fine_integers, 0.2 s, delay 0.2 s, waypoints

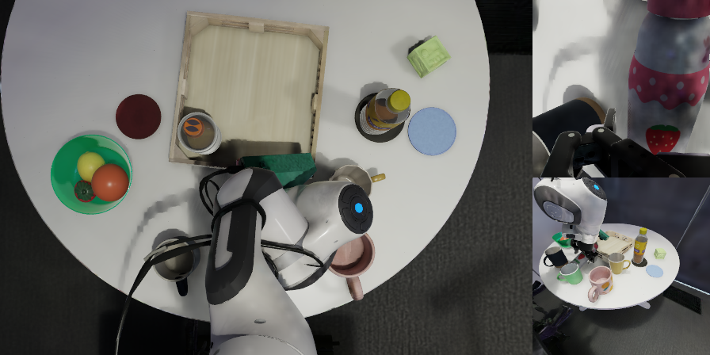R 514 -3 52, -7 47 -88, 9 -88 -47, 88. Camera 539 -33 1078, 5 -1 -100, 2 -100 1
51393,-265,5240,-26447,-1405,572,8820

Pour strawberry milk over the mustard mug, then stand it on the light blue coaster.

51864,619,3749,-26362,-1474,543,8820
